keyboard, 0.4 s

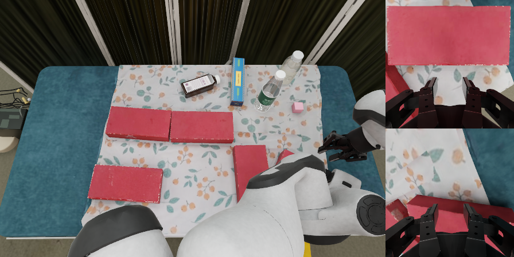R 469 755 219, -33 94 -7, 84 26 -48, 40. L 374 757 67, 13 98 16, 86 -3 -51, 40. Camera 852, 1 93 38, 100 -1 0

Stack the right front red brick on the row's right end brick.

R> a1 f34 s3 L> d1 f35 w2 x1
